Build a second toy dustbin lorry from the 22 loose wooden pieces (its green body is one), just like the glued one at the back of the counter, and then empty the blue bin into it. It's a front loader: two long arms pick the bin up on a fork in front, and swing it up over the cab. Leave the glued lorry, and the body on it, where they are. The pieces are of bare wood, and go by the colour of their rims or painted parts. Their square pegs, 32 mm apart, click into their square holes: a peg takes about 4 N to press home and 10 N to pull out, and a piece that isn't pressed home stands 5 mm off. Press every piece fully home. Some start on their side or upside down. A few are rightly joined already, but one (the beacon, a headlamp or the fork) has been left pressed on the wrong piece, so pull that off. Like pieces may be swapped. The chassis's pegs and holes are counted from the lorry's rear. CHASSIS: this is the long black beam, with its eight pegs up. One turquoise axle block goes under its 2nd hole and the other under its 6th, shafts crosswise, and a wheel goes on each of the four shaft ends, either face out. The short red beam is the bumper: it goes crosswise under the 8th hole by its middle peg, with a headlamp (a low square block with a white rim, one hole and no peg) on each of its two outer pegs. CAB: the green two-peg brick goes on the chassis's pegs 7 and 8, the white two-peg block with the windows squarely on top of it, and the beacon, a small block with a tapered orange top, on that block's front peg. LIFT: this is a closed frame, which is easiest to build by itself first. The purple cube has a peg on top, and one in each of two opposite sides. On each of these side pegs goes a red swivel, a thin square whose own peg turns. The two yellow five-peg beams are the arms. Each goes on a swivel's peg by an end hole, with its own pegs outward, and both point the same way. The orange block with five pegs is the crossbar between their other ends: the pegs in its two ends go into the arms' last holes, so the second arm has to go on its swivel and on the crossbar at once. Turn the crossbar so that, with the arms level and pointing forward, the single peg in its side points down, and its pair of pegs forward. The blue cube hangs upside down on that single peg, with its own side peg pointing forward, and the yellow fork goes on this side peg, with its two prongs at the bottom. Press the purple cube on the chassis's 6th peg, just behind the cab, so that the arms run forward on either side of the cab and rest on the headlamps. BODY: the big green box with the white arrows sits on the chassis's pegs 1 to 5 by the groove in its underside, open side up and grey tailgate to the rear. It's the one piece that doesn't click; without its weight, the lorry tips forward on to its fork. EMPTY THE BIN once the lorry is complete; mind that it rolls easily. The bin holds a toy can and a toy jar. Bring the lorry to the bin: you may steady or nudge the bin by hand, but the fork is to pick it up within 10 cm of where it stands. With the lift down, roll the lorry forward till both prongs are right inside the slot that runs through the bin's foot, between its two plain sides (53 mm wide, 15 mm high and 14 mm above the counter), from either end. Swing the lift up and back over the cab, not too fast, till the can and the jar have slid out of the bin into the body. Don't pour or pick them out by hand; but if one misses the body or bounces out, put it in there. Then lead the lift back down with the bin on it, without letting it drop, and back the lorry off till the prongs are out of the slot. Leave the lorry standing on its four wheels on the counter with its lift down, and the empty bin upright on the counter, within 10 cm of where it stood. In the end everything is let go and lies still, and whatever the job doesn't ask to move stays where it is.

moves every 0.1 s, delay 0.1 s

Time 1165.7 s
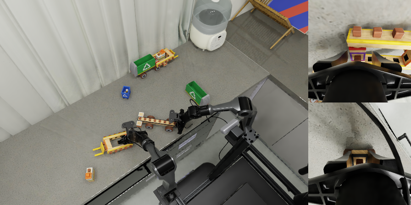C558 R537808403462593505486499401031 L462813381460585534413477457052

L502500501
hold
L501498501
L500498501
L500498501
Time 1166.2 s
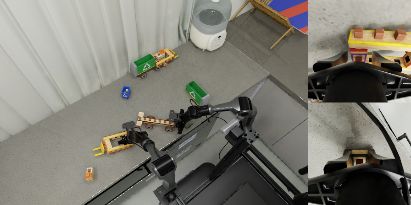C558 R537808403462593505486499401031 L462813381461585535413477457052

L500498501
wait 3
L500499500500501500460
L500499500500501500460
L500500500500500500464
L500500500500500500470
L500500500500500500470
